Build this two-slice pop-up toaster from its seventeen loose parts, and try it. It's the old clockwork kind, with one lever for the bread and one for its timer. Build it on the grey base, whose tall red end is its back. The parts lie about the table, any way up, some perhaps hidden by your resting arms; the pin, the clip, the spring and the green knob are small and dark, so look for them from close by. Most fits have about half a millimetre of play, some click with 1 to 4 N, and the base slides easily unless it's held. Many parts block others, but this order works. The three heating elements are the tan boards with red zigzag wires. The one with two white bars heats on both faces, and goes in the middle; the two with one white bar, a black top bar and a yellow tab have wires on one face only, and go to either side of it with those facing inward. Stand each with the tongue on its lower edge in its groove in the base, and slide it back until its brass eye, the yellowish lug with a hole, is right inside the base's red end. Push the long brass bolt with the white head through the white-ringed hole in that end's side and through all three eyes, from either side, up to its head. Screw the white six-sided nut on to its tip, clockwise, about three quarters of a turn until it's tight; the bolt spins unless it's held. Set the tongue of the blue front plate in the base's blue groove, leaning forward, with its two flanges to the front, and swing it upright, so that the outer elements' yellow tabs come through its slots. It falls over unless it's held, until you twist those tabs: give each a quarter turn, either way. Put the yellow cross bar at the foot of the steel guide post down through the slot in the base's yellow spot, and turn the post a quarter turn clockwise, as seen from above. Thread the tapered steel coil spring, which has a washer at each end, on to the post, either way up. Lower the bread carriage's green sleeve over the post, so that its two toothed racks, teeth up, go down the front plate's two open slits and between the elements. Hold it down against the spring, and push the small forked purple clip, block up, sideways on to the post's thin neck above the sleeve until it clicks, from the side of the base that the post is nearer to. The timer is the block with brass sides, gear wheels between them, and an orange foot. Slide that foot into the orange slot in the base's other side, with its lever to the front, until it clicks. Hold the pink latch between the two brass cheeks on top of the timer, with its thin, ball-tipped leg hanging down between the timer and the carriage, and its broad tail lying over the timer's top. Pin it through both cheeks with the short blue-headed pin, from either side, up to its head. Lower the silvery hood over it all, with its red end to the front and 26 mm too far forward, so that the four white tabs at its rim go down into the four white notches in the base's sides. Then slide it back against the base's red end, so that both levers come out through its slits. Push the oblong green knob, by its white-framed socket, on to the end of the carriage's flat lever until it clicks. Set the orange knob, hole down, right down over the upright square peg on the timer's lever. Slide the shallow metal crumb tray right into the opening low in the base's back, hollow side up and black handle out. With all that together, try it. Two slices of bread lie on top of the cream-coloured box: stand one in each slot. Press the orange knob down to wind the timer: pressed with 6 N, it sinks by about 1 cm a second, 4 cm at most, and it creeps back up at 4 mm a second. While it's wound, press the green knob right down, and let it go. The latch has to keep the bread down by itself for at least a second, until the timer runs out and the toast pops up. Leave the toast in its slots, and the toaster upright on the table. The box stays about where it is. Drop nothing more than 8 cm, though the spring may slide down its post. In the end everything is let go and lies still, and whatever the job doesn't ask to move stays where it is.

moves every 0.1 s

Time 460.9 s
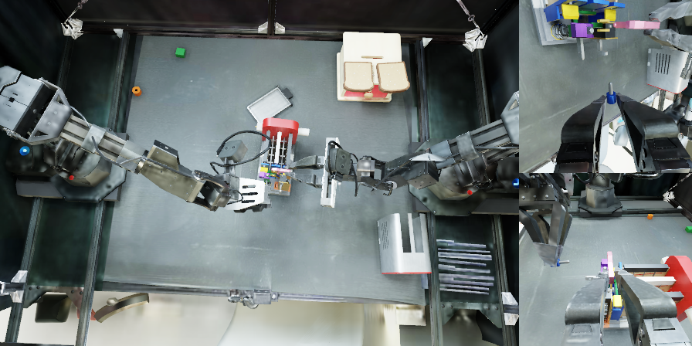C575 R508718310404525513512496599005 L500724290561579504579439493010

hold
hold
hold
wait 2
R499501500
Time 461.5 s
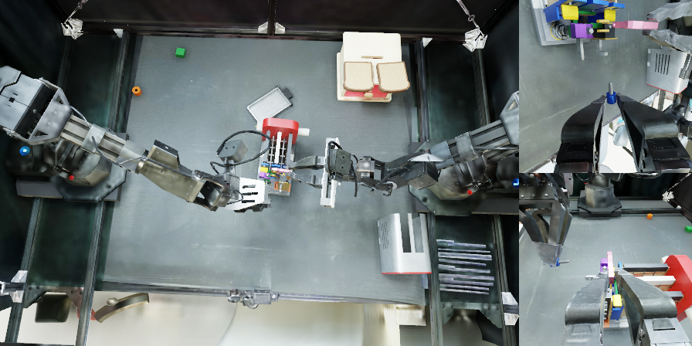C575 R508718310404525513513496599005 L500724290561579504579439493010

R499502500
R499503499
R500503499
R500502499
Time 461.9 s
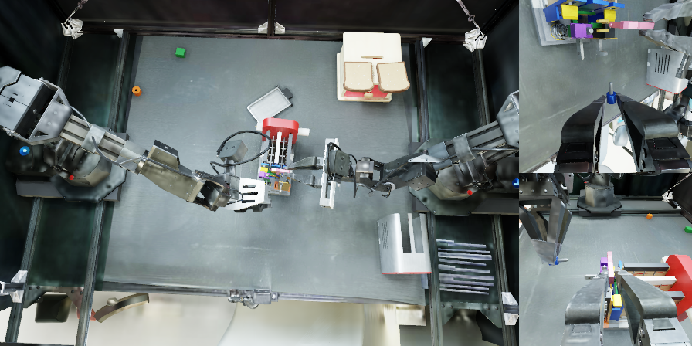C575 R508719310404525514513494599005 L500724290561579504579439493010

hold
hold
hold
R501502500
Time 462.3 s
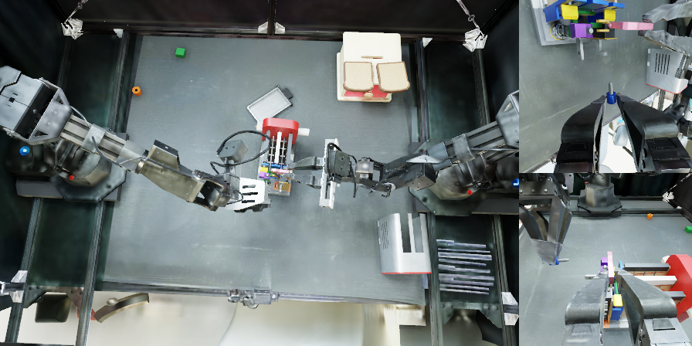C575 R508719310404525513512495599005 L500724290561579504579439493010

R500504500
R500506500
R501506500
R501506501
